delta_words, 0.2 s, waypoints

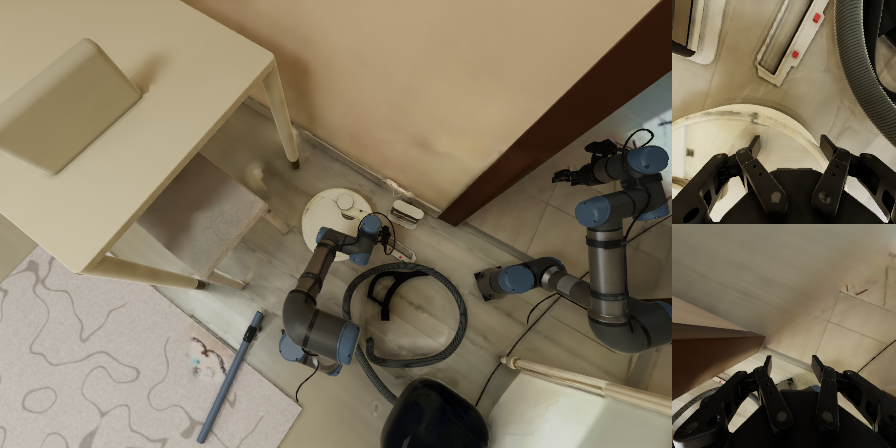R 813 1021 451, 0 97 23, 99 4 -16, 64. L 122 1426 320, -2 100 -1, -8 -1 -100, 88. Camera 1504, -1 96 28, 100 1 0

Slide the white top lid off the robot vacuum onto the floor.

R left 7 up 7 near 13 tipnear 2 cw 3 tipleft 1 close 1 L left 11 near 12 cw 7
